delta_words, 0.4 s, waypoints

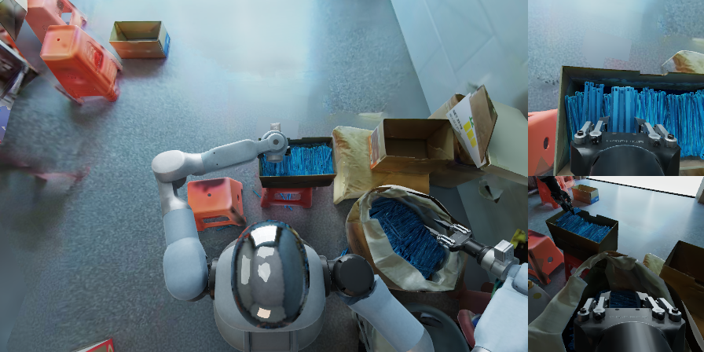R 590 978 120, -40 68 61, 83 0 55, 41. L 67 1130 454, 15 96 26, 99 -15 -1, 41. Camera 1677, -1 95 30, 100 1 0

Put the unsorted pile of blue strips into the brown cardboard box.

R right 0 open 1 L right 45 down 2 away 17 cw 1 tipright 1 close 41
